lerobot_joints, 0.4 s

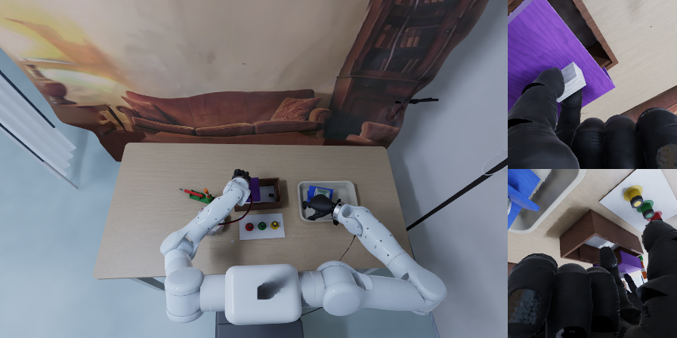R joints -124 -12 100 -114 -20 -22 7, 357 -241 182, -25 66 -71, -96 -27 10, 43, tips 1 -123 192, 2 -174 196, -5 -135 119, 4 -134 105, 26 -135 103. L joints 49 -69 -38 -90 70 17 -59, 525 46 136, -13 -27 -95, 99 3 -15, 11, tips 23 140 187, 22 163 182, -2 143 106, 14 142 90, 39 133 86. Camera -103 27 1410, 50 -2 -87, -4 -100 0
{"right_j1.pos": -124.3, "right_j2.pos": -11.7, "right_j3.pos": 99.8, "right_j4.pos": -114.5, "right_j5.pos": -20.1, "right_j6.pos": -21.8, "right_j7.pos": 6.7, "right_grip.pos": 47, "right_thumb_x.pos": 0.9, "right_thumb_y.pos": -123.4, "right_thumb_z.pos": 192.5, "right_index_x.pos": 2.4, "right_index_y.pos": -173.6, "right_index_z.pos": 195.6, "right_middle_x.pos": -5.5, "right_middle_y.pos": -135.5, "right_middle_z.pos": 118.8, "right_ring_x.pos": 4.1, "right_ring_y.pos": -134.5, "right_ring_z.pos": 104.9, "right_little_x.pos": 25.6, "right_little_y.pos": -135.2, "right_little_z.pos": 102.7, "left_j1.pos": 49.0, "left_j2.pos": -69.3, "left_j3.pos": -38.2, "left_j4.pos": -90.2, "left_j5.pos": 70.2, "left_j6.pos": 16.7, "left_j7.pos": -59.3, "left_grip.pos": 11, "left_thumb_x.pos": 23.1, "left_thumb_y.pos": 140.2, "left_thumb_z.pos": 186.9, "left_index_x.pos": 22.1, "left_index_y.pos": 163.1, "left_index_z.pos": 182.2, "left_middle_x.pos": -1.5, "left_middle_y.pos": 142.6, "left_middle_z.pos": 105.9, "left_ring_x.pos": 14.1, "left_ring_y.pos": 142.4, "left_ring_z.pos": 90.0, "left_little_x.pos": 39.4, "left_little_y.pos": 133.2, "left_little_z.pos": 85.9}

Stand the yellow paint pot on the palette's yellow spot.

{"right_j1.pos": -126.0, "right_j2.pos": -12.8, "right_j3.pos": 101.7, "right_j4.pos": -111.9, "right_j5.pos": -23.5, "right_j6.pos": -25.3, "right_j7.pos": 5.3, "right_grip.pos": 50, "right_thumb_x.pos": 1.1, "right_thumb_y.pos": -123.6, "right_thumb_z.pos": 192.4, "right_index_x.pos": 2.5, "right_index_y.pos": -173.4, "right_index_z.pos": 195.5, "right_middle_x.pos": -5.6, "right_middle_y.pos": -135.5, "right_middle_z.pos": 118.7, "right_ring_x.pos": 4.1, "right_ring_y.pos": -134.5, "right_ring_z.pos": 104.9, "right_little_x.pos": 25.6, "right_little_y.pos": -135.2, "right_little_z.pos": 102.7, "left_j1.pos": 49.0, "left_j2.pos": -69.3, "left_j3.pos": -38.2, "left_j4.pos": -90.2, "left_j5.pos": 70.2, "left_j6.pos": 16.7, "left_j7.pos": -59.3, "left_grip.pos": 0, "left_thumb_x.pos": 22.7, "left_thumb_y.pos": 140.2, "left_thumb_z.pos": 187.0, "left_index_x.pos": 21.9, "left_index_y.pos": 163.6, "left_index_z.pos": 182.6, "left_middle_x.pos": -1.6, "left_middle_y.pos": 142.6, "left_middle_z.pos": 105.8, "left_ring_x.pos": 14.1, "left_ring_y.pos": 142.4, "left_ring_z.pos": 90.0, "left_little_x.pos": 39.4, "left_little_y.pos": 133.2, "left_little_z.pos": 85.9}
